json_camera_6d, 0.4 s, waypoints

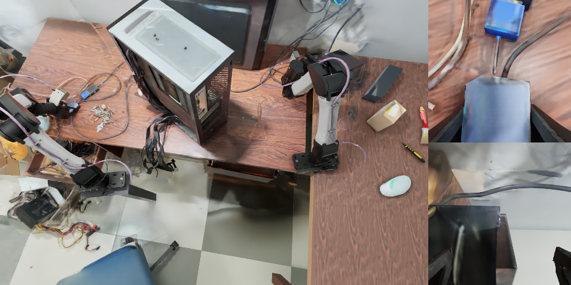R 487 -393 1029, 80 -56 19, -2 -35 -94, 89. L -724 -175 1074, 30 -19 94, 87 45 -19, 53. Camera 959, -1 -32 -95
{"right": {"position": [0.487, -0.393, 1.029], "rotation": [-0.594, -0.749, 0.294, -0.023, -0.350, -0.936], "gripper": 0.089}, "left": {"position": [-0.724, -0.175, 1.074], "rotation": [0.384, -0.873, -0.301, 0.874, 0.448, -0.186], "gripper": 0.053}}

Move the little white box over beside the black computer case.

{"right": {"position": [0.435, -0.397, 1.003], "rotation": [-0.690, -0.672, 0.268, -0.015, -0.356, -0.934], "gripper": 0.089}, "left": {"position": [-0.687, -0.200, 0.994], "rotation": [0.389, -0.872, -0.296, 0.874, 0.451, -0.180], "gripper": 0.012}}
